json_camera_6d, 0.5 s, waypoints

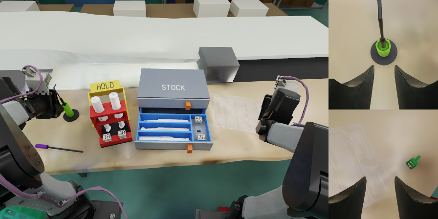R 430 18 665, 60 -30 74, 80 29 -53, 43. L -415 -5 665, 2 -28 96, 100 5 0, 31. Camera 628, 2 -64 -77
{"right": {"position": [0.430, 0.018, 0.665], "rotation": [0.057, -0.910, -0.411, 0.798, 0.289, -0.529], "gripper": 0.043}, "left": {"position": [-0.415, -0.005, 0.665], "rotation": [0.051, -0.957, -0.285, 0.999, 0.054, -0.002], "gripper": 0.031}}

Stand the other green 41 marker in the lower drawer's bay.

{"right": {"position": [0.545, 0.042, 0.684], "rotation": [0.281, -0.682, -0.675, 0.367, 0.726, -0.581], "gripper": 0.044}, "left": {"position": [-0.415, -0.006, 0.665], "rotation": [0.052, -0.957, -0.286, 0.998, 0.055, -0.002], "gripper": 0.032}}
